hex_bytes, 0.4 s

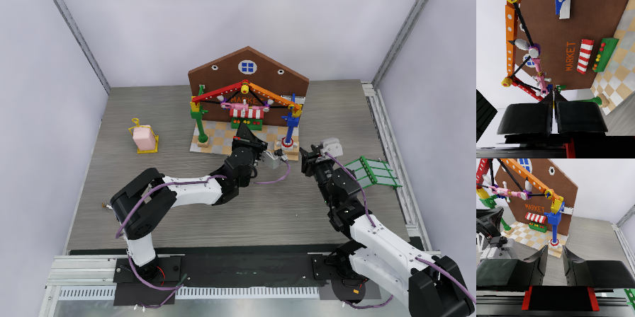R 195 768 476, -26 0 97, 97 -1 26, 30. L 1 750 549, 25 5 97, -6 100 -4, 0. Camera 966, -2 87 50, 100 2 0

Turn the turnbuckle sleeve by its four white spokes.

800800800800800800A718058088097F68037FEFFF
